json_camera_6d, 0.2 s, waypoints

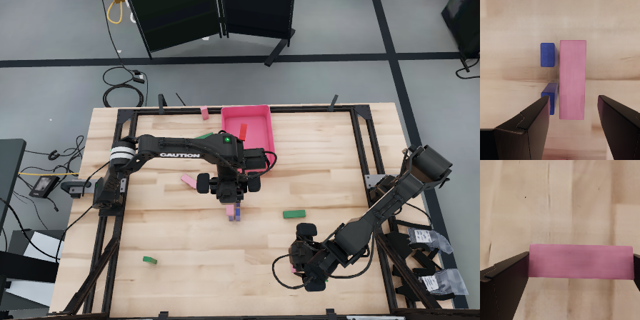R 169 300 930, -45 39 80, -6 -91 41, 73. L -32 108 956, 2 62 78, -100 3 0, 35. Camera 1036, -1 -42 -91
{"right": {"position": [0.169, 0.300, 0.930], "rotation": [-0.891, -0.136, -0.433, -0.061, -0.909, 0.411], "gripper": 0.073}, "left": {"position": [-0.032, 0.108, 0.956], "rotation": [0.022, 0.784, -0.620, -1.000, 0.029, 0.002], "gripper": 0.035}}

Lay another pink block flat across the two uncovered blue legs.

{"right": {"position": [0.122, 0.255, 0.913], "rotation": [-0.895, -0.147, -0.420, -0.044, -0.910, 0.413], "gripper": 0.062}, "left": {"position": [-0.032, 0.063, 0.957], "rotation": [0.225, 0.756, -0.614, -0.969, 0.237, -0.063], "gripper": 0.035}}
